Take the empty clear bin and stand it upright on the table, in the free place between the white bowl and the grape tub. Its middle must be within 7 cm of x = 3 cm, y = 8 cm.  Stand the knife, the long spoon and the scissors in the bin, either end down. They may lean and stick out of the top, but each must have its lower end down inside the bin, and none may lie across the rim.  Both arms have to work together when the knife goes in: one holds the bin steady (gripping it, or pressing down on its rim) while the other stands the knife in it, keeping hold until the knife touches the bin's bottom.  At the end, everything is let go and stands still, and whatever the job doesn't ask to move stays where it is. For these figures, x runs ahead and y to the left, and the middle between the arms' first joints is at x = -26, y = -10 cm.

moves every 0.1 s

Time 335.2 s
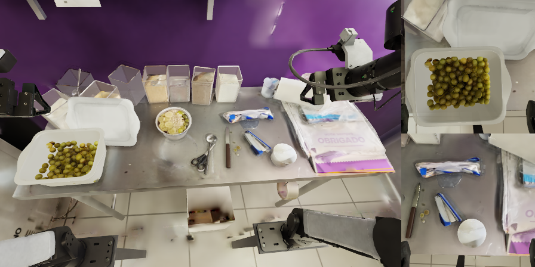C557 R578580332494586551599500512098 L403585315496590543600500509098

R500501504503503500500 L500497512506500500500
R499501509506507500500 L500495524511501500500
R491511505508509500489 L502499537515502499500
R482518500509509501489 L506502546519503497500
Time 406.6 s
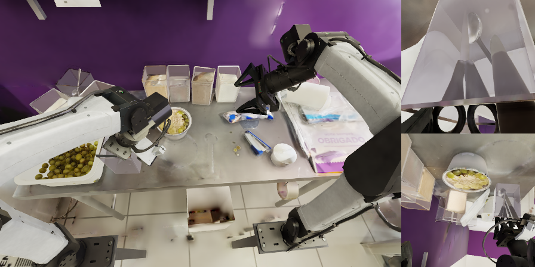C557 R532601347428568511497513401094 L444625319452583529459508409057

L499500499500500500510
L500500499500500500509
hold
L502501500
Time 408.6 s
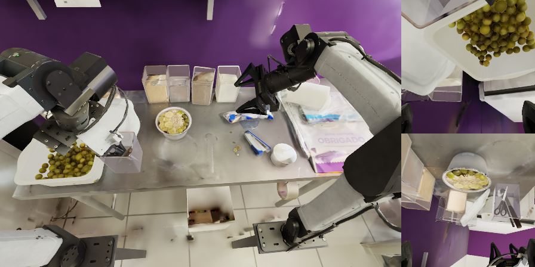C557 R532601347428568511497513401094 L422602315452583528457505410093

L477491497502501499505
L480490497
L485490498503502499500
L489492500503502499500
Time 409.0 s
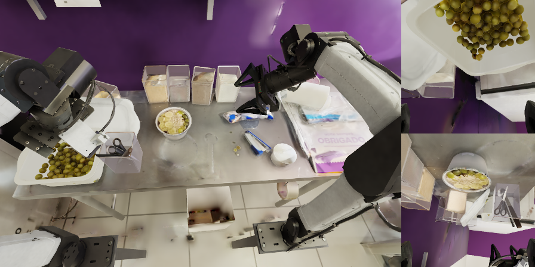C557 R532601347428568511497513401094 L416600313452583527457504410096

L490493500
L491493500503500499500
L491493500503499499500
L491493500503499499500
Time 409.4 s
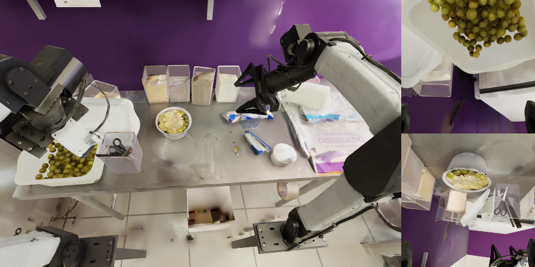C557 R532601347428568511497513401094 L413600312452584526457504410096

L491492500504499499500
L493492500504500499500
L496493501504500499500
L498494501503500499500
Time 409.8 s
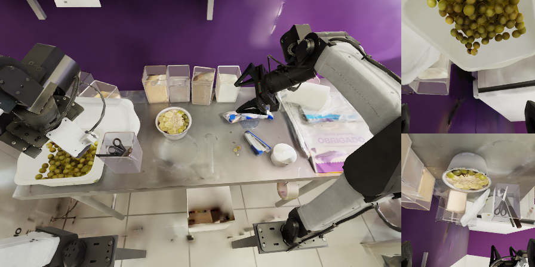C557 R532601347428568511497513401094 L411599312452583527458505409096

L499495502503500499500
L499495502503500499500
L499495502503500499500
L499495502503500499500
L499495501503500499500
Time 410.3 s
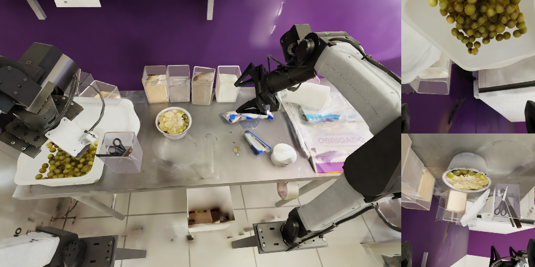C557 R532601347428568511497513401094 L411599312452584527458505409096

L500496501
L500498501
hold
hold
